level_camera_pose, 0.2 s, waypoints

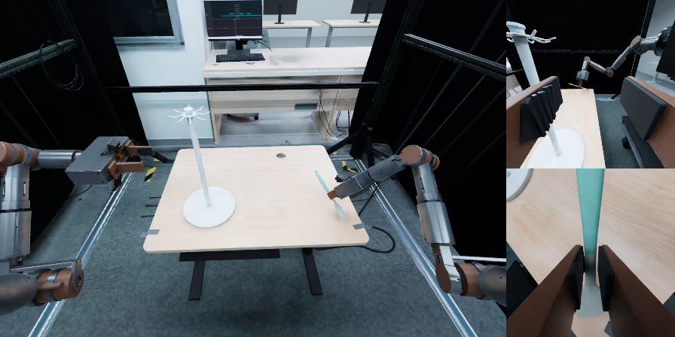R 293 602 553, -51 82 25, 72 25 64, 12. L -282 344 442, 100 0 0, 0 0 -100, 56. Base. Camera 696, 0 65 76, 100 1 0
R573650388449582525572525564012 L429586360600500500500500400056 B500500500

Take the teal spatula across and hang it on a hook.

R573648387440576526565527571000
